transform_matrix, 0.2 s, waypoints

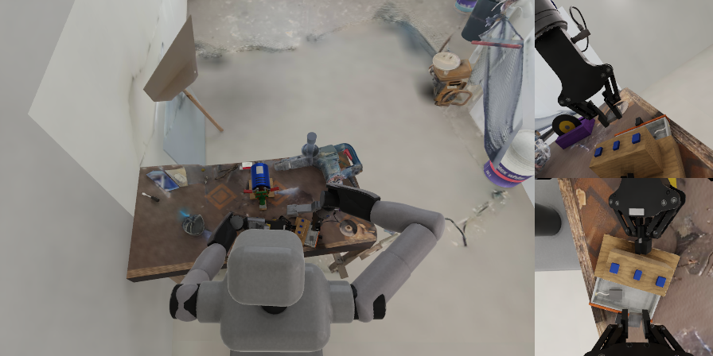R 366 -168 86, 0 13 -99, 100 -7 -1, 16. L 381 -86 38, 0 -97 -22, -84 12 -53, 0. Camera -120 -3 1292, 52 3 -85, 1 -100 -3
right matrix: 0.069 0.998 -0.004 0.366 0.989 -0.067 0.132 -0.168 0.131 -0.013 -0.991 0.086; gripper: 0.016
left matrix: -0.547 -0.837 -0.001 0.381 -0.187 0.123 -0.975 -0.086 0.816 -0.532 -0.224 0.038; gripper: 0.000

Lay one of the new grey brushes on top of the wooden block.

right matrix: -0.251 0.967 -0.038 0.368 0.959 0.253 0.125 -0.159 0.130 -0.005 -0.991 0.098; gripper: 0.012
left matrix: -0.546 -0.838 -0.001 0.381 -0.188 0.124 -0.974 -0.086 0.816 -0.532 -0.225 0.038
